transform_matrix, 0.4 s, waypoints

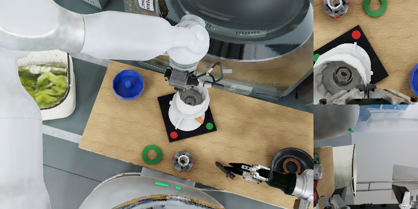R 292 -159 288, 2 100 0, 0 0 100, 73. L 472 50 337, 0 0 -100, 1 100 0, 3. Camera 105 22 1264, 31 8 -95, 26 -97 0
right matrix: -1.000 -0.005 0.017 0.292 0.017 0.003 1.000 -0.159 -0.005 1.000 -0.003 0.288; gripper: 0.073
left matrix: -1.000 0.010 0.000 0.472 0.010 1.000 -0.004 0.050 0.000 -0.004 -1.000 0.337; gripper: 0.003

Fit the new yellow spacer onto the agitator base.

right matrix: -1.000 -0.004 0.016 0.292 0.016 0.004 1.000 -0.159 -0.004 1.000 -0.004 0.288
left matrix: -1.000 0.010 0.001 0.472 0.010 1.000 -0.003 0.050 -0.001 -0.003 -1.000 0.320; gripper: 0.000
